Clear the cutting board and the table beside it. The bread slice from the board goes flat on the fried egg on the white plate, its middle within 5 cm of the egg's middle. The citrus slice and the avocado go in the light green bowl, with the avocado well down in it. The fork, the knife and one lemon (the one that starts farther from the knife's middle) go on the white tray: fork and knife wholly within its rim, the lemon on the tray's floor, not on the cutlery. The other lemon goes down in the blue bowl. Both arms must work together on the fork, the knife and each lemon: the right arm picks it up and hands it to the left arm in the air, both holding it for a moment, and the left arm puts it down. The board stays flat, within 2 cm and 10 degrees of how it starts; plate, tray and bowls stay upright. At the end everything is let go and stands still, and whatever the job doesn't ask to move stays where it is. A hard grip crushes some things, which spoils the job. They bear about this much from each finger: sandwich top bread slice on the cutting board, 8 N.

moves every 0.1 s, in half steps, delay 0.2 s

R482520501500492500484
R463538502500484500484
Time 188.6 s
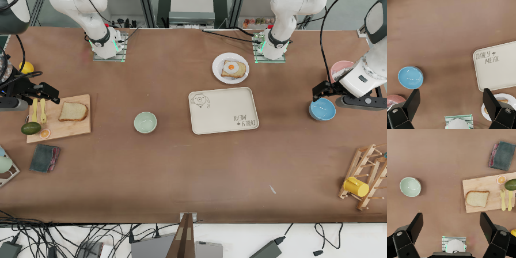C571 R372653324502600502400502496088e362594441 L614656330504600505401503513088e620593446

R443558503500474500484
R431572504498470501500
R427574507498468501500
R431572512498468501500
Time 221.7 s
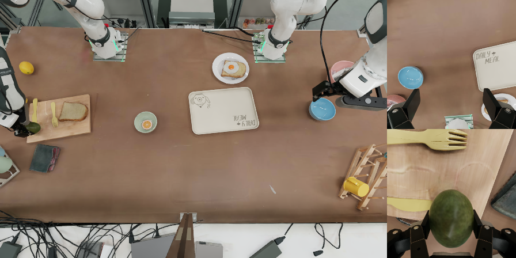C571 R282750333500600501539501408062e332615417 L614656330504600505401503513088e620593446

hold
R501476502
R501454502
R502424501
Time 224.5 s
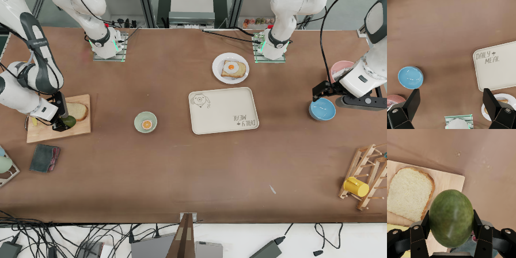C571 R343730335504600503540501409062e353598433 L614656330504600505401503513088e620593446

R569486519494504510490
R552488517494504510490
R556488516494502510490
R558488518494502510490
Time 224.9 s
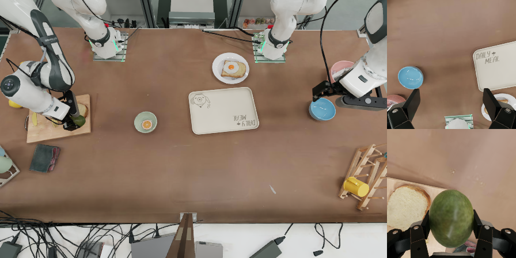C571 R354730336504600504540502409062e356598434 L614656330504600505401503513088e620593446

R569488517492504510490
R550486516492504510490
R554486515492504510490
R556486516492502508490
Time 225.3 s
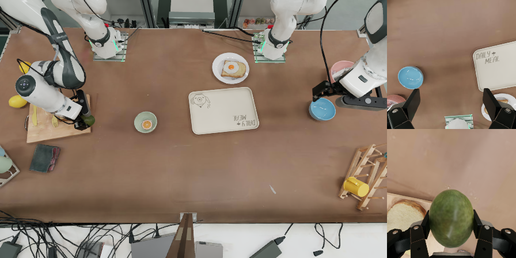C571 R366730337504600504540502409062e359597434 L614656330504600505401503513088e620593446

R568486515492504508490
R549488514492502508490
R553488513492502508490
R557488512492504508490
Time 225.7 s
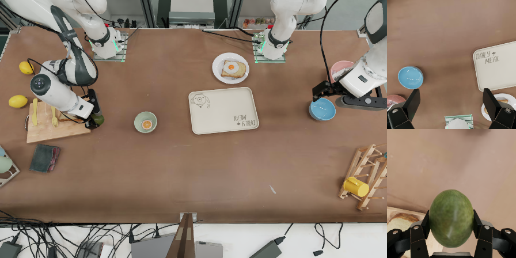C571 R377729338504600504540503409062e361597434 L614656330504600505401503513088e620593446

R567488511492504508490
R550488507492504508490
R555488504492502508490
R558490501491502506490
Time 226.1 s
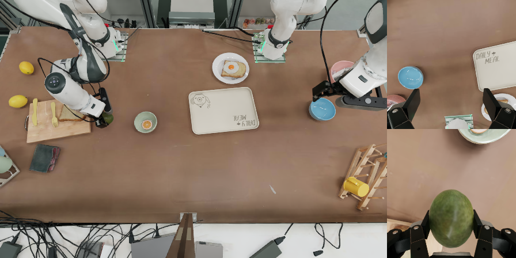C571 R389729340503600504540503409062e364597435 L614656330504600505401503513088e620593446

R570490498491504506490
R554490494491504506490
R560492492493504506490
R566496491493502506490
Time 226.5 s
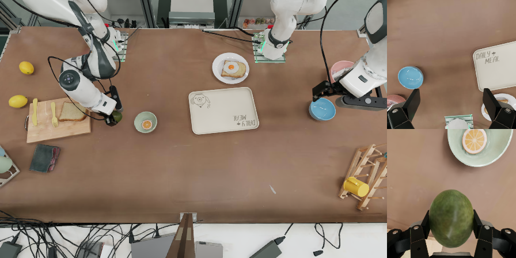C571 R400729342503600504540503409062e366597435 L614656330504600505401503513088e620593446

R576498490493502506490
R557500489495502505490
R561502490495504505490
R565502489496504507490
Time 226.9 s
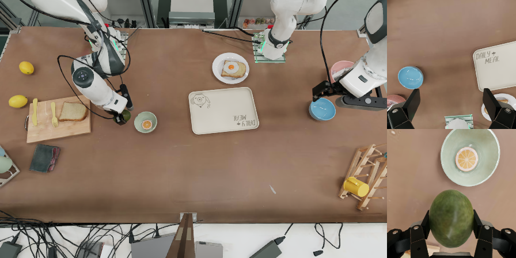C571 R411728343502600503541502409062e369598434 L614656330504600505401503513088e620593446

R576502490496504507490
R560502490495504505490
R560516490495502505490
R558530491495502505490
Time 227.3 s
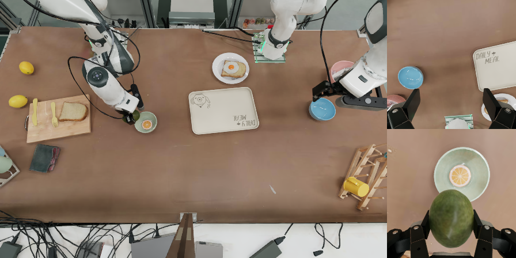C571 R422728343502600503540502408062e371599432 L614656330504600505401503513088e620593446

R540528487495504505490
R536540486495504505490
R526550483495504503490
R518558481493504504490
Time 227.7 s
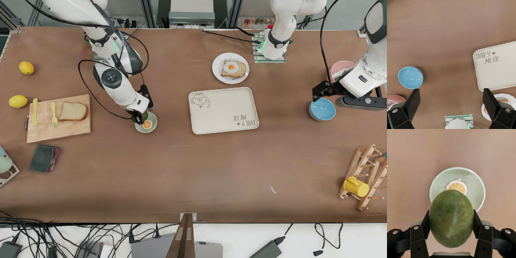C571 R431732345501600504541503409062e374602428 L614656330504600505401503513088e620593446

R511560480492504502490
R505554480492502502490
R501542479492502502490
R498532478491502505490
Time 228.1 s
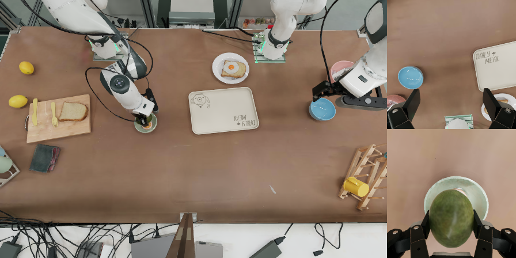C571 R434740345501600505540504409062e376606423 L614656330504600505401503513088e620593446

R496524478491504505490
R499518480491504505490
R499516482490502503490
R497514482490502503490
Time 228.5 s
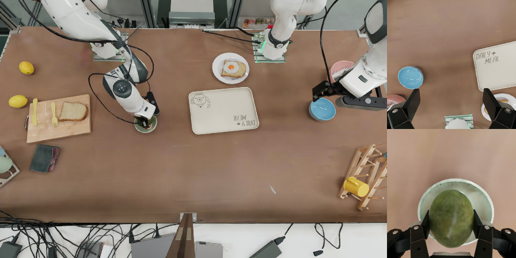C571 R434746345501600505540504409062e377609419 L614656330504600505401503513088e620593446

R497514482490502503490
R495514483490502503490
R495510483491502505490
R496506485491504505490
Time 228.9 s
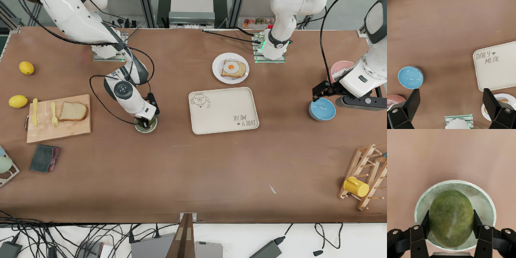C571 R434748345501600505540504409062e377610418 L614656330504600505401503513088e620593446

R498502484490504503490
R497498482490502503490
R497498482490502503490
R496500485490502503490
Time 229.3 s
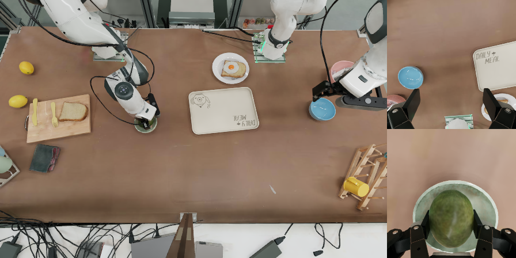C571 R434749345501600505540504408062e378610418 L614656330504600505401503513088e620593446

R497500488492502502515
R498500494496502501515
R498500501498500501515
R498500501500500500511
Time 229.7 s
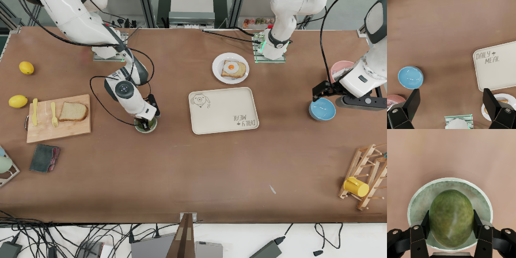C571 R434749343500600501539501408064e378610418 L614656330504600505401503513088e620593446

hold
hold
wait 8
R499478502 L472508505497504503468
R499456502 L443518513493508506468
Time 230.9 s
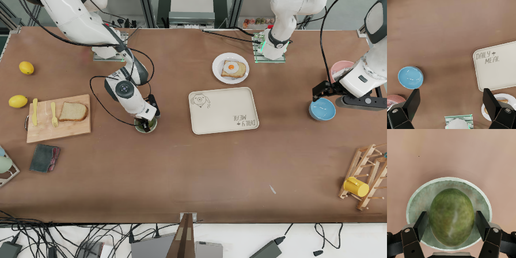C571 R434749342500600501539501408077e378610418 L614656330504600505401503513088e620593446

R499452502 L442518514493510506469
R497436505 L426524524492512508484
R496426509 L419524532490512509500
R497420511 L412524536489512511500
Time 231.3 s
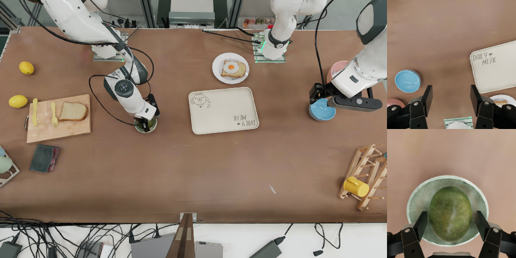C571 R434747341500600500539500408077e378609419 L608658329503600503401502516057e619593447

R488422516504504499461 L407526539487514512500
R478428518503506497461 L406528542487514512500
R469434523505510497462 L408528541487514512500
R476452525505508495477 L437520535490510509500
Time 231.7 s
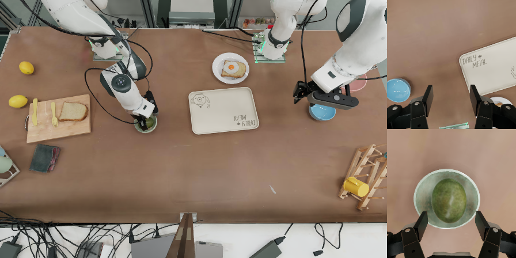C571 R432738340498600499538499408069e376606423 L595662332499600498403499523056e618592451

R458464530505514495492 L436520533490510509500
R441472534504522493500 L432520533490510511500
R425476537504528493500 L418524534489512511500
R442478530502524493500 L438518531492510508500
